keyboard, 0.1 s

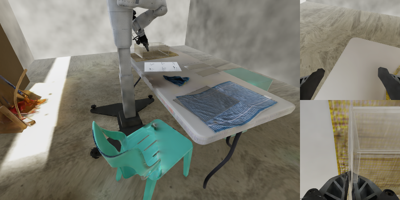R -21 379 1517, 38 91 18, -41 -1 91, 3. L -126 174 1911, 60 56 57, 70 -1 -72, 82. Camera 471, 0 55 84, 100 0 0

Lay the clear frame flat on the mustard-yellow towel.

R> f2 x3
